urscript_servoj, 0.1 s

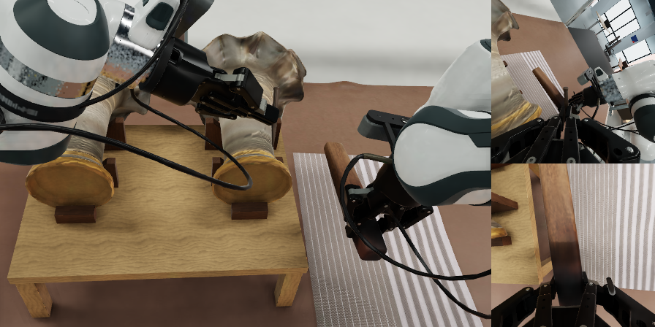R joints -6 -10 31 -145 24 141 9, 414 -299 186, 2 19 -98, -2 -98 -19, 42. L joints -43 23 -4 -94 -76 142 38, 481 -131 366, -2 -88 -47, -50 -40 77, 6. Camera -13 -26 812, 67 -11 -74, -7 -99 9
servoj([-0.1030, -0.1722, 0.5422, -2.5307, 0.4142, 2.4633, 0.1587]) # right
rq_move(136) # right
servoj([-0.7546, 0.4021, -0.0771, -1.6466, -1.3201, 2.4750, 0.6688]) # left
rq_move(237) # left

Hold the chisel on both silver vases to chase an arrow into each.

servoj([-0.1371, -0.0358, 0.5968, -2.5117, 0.1996, 2.5612, 0.3596]) # right
rq_move(250) # right
servoj([-0.7528, 0.3531, -0.0763, -1.7031, -1.3260, 2.4494, 0.5773]) # left
rq_move(255) # left
